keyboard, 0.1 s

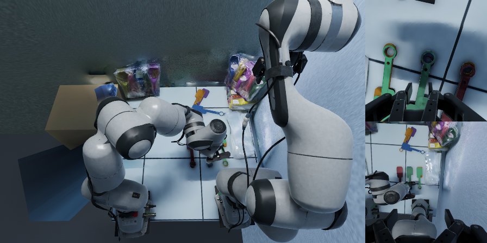R 293 569 463, 0 100 0, 100 0 7, 90. L 141 1131 417, 1 100 3, -96 2 -28, 36. Camera 1183, -1 88 48, 100 1 0

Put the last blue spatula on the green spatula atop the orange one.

L> d3 r3 w13 q9 x1
